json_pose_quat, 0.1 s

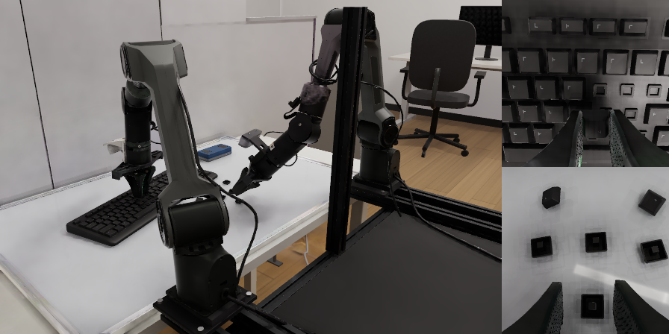R 222 -37 53, 63 30 -72, 34 -94 -9, 30. L 388 144 55, 4 3 -100, 28 -96 -2, 15. Camera -427 667 480, 61 -70 -36, -75 -66 0
{"right": {"position": [0.222, -0.037, 0.053], "rotation": [0.105, -0.916, -0.143, -0.359], "gripper": 0.030}, "left": {"position": [0.388, 0.144, 0.055], "rotation": [0.014, -0.990, -0.141, -0.024], "gripper": 0.015}}

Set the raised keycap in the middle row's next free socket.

{"right": {"position": [0.224, -0.036, 0.053], "rotation": [0.098, -0.910, -0.151, -0.374], "gripper": 0.031}, "left": {"position": [0.391, 0.138, 0.051], "rotation": [0.012, -0.991, -0.133, -0.032], "gripper": 0.000}}
